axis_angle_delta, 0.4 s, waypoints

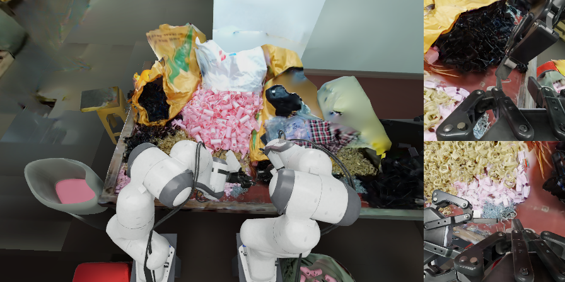R 335 -273 99, 1 50 -87, 1 -87 -50, 0. L 319 -241 118, -2 -88 -48, -86 -23 45, 44. Camera -143 2 1241, 54 -2 -84, -1 -100 2

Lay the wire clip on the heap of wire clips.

right position: -0.3 0.1 0.7; rotation: 0.43 0.87 -0.25 0.5; gripper: 0.0
left position: 0.1 -0.4 -1.5; rotation: 0.72 -0.35 0.59 2.1; gripper: 4.3
